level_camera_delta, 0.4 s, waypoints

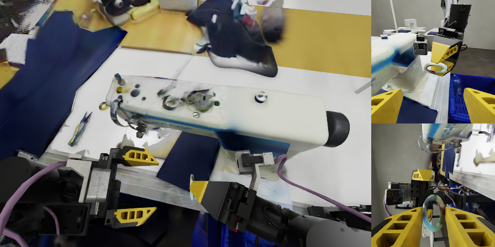R 9 338 16, -90 12 41, 15 99 3, 27. L -76 330 21, 100 7 1, 2 -5 -100, 73. Camera 563, -4 92 39, 100 4 0

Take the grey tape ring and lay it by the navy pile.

R484471503496504514493 L554481495506504493501
